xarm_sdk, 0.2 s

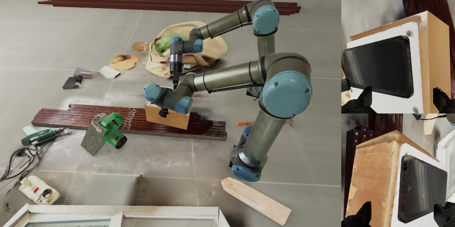R 471 138 193, -28 71 -65, -22 61 76, 88. L 456 264 203, 3 -61 -79, -5 79 -62, 88. Camera 140 1005 970, 27 -64 -72, -92 -39 0
right.set_servo_cartesian([470.6, 138.0, 192.9, 130.2, -0.5, -159.2])
right.set_gripper_position(850)
left.set_servo_cartesian([456.3, 263.6, 202.7, -142.0, -0.4, -176.9])
left.set_gripper_position(850)

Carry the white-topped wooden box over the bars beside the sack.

right.set_servo_cartesian([470.2, 137.7, 198.2, 129.8, 0.1, -159.0])
right.set_gripper_position(848)
left.set_servo_cartesian([458.9, 257.3, 204.9, -141.5, 0.0, -177.2])
